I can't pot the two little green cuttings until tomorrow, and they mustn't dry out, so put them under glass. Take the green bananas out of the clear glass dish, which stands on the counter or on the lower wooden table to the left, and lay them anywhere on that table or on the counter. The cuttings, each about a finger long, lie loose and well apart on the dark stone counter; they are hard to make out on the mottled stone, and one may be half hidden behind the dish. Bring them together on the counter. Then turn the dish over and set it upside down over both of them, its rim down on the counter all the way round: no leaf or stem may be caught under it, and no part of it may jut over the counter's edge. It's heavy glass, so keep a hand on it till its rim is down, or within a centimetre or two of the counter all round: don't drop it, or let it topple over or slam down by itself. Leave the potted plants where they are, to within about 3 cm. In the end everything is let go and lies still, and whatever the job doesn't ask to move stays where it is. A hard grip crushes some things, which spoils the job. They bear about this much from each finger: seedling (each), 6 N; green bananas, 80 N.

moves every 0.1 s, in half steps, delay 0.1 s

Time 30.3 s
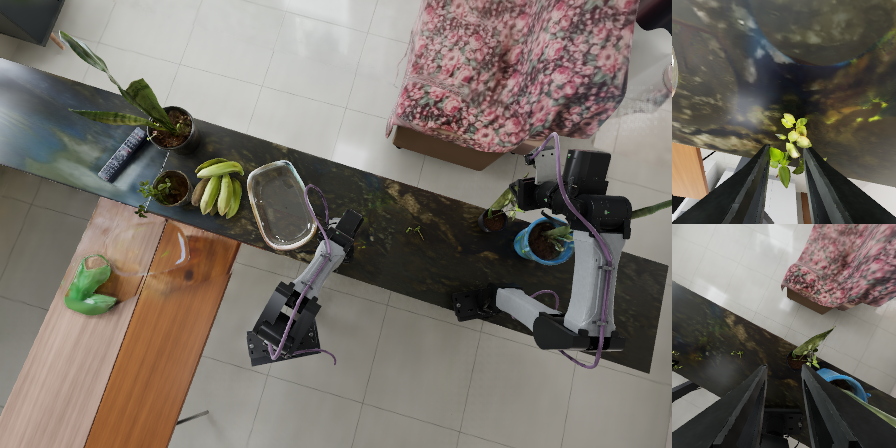C581 R612706309489590542598504519034 L502775271499600497600501498032

L507492512
L503496508
hold
hold
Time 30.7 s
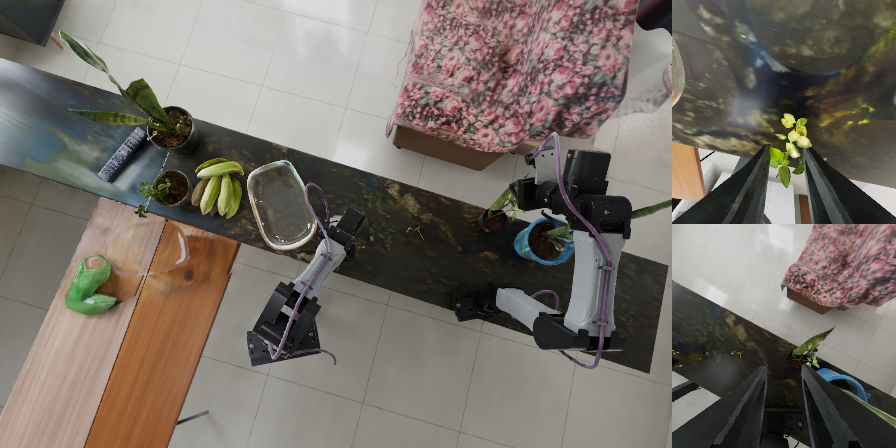C581 R612706309489590542598504519034 L503773272500600498600500500032

hold
L525500514500516500500
L551500524500532500500
L571500534502548499500
L577498532502556499500
L570498527498558501500
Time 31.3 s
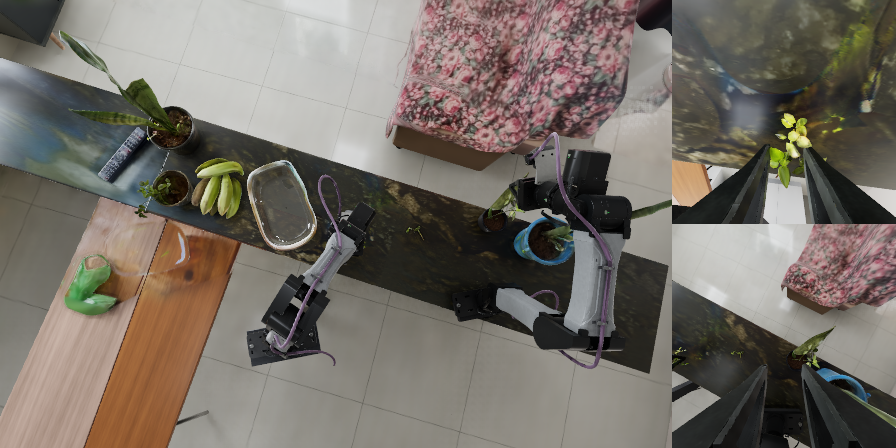C581 R612706309489590542598504519034 L511774277500600499599500487032

L568500527498560501500
L568502524497560502500
L567502522497562502500
L568502524497562502500
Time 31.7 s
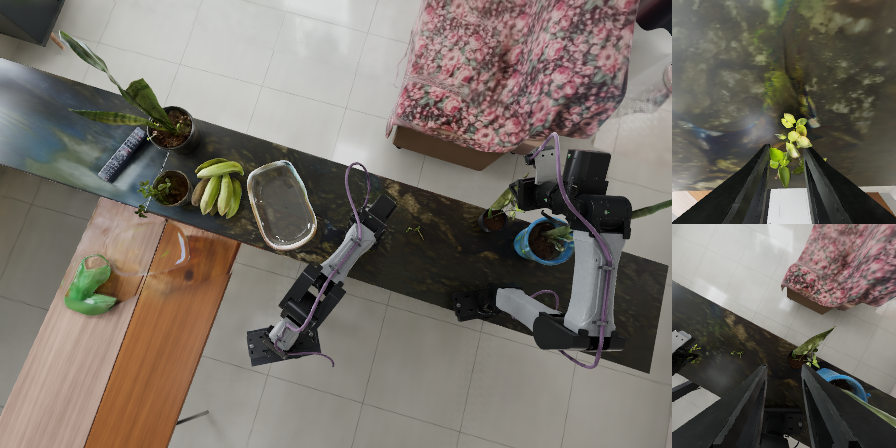C581 R612706309489590542598504519034 L525774284501600500591499458032

L568500524497562502500
L567502522495562504500
L563502520496560505500
L540504507496546505500
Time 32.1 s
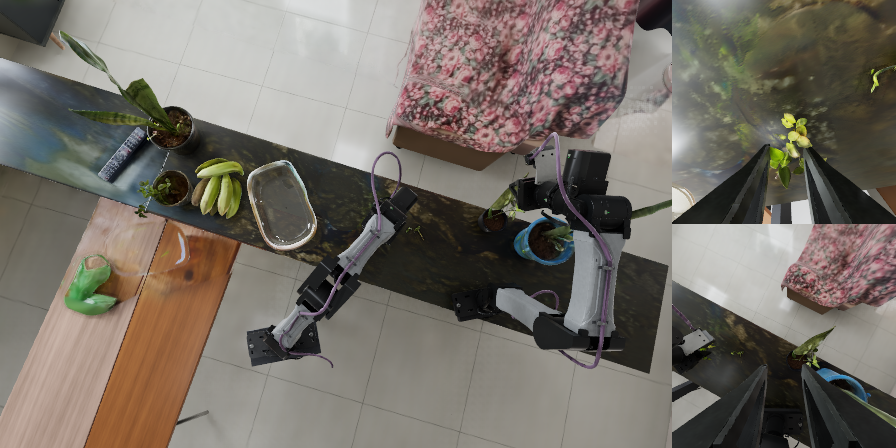C581 R612706309489590542598504519034 L538773291501600501575500434032

L530504503495542506500
L524504502495538506500
L530504510495536504500
L526504505497532502500
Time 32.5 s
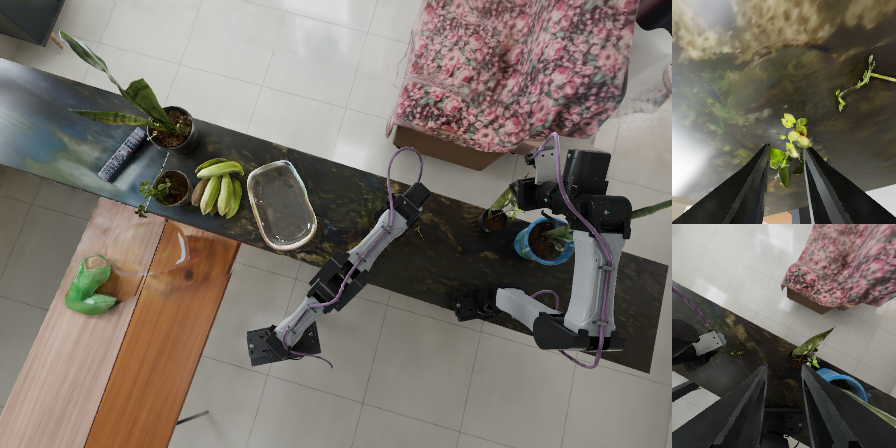C581 R612706309489590542598504519034 L543773293500600500565500424032

L515504496495524504500
L504512492495526504500
L498518491497530502500
L497524492497532502500
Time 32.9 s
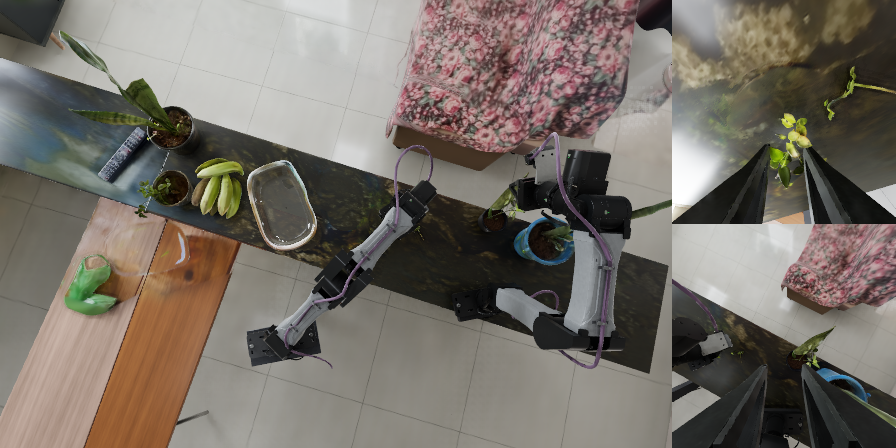C581 R612706309489590542598504519034 L546774294500600500555500416032

L498526494497528502500
L501528494498522501500
L501532494498514501500
L501530494498510501500
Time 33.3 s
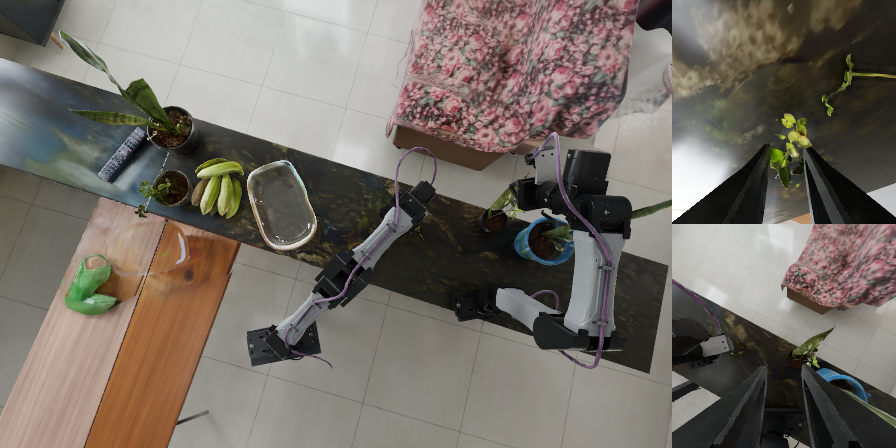C581 R612706309489590542598504519034 L545775294499600499547499412032

L502526496498508501500
L502520496500508500513
L502516496500506500513
L501514494499506498508
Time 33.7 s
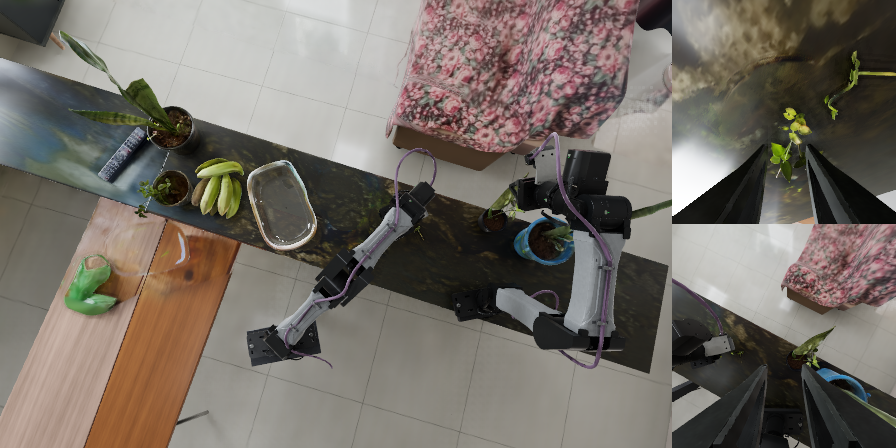C581 R612706309489590542598504519034 L545777294499600499547500412041

L502512496499506498500
L502508496
L503504498
L503504498
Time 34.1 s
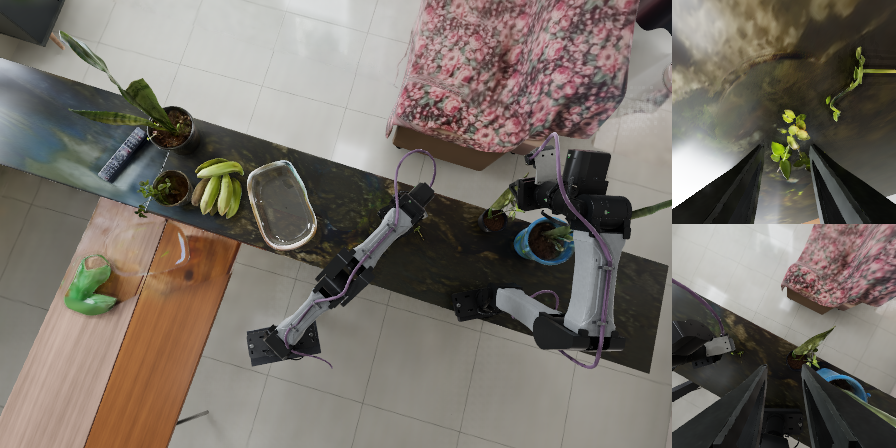C581 R612706309489590542598504519034 L545778294499600499545500411044

L500504497
L500504497
hold
hold
